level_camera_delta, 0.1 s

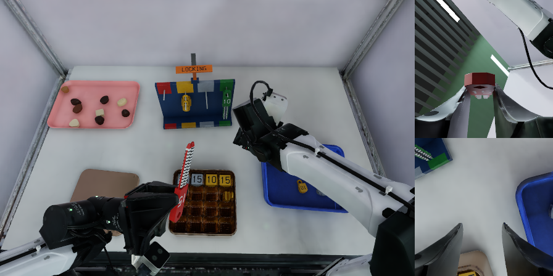R 127 614 346, 14 73 67, 93 14 -34, 41. L -49 381 104, 92 -35 -16, 37 69 62, 26. Camera 737, 0 87 49, 100 0 0

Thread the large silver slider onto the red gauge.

R545514474481505504501 L500500500500500500474
